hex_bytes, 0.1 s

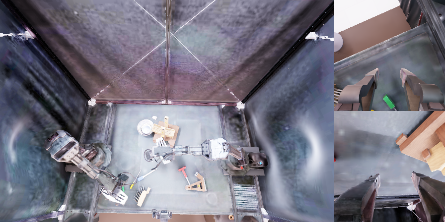R 37 1033 215, 38 90 23, -33 -10 94, 44. L -291 1077 -82, -13 94 -32, -91 1 42, 35. Camera 1142, 1 91 42, 100 -1 0

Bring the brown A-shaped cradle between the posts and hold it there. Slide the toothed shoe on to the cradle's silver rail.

7F37D280E84381171C4ED8008008008008008006F4
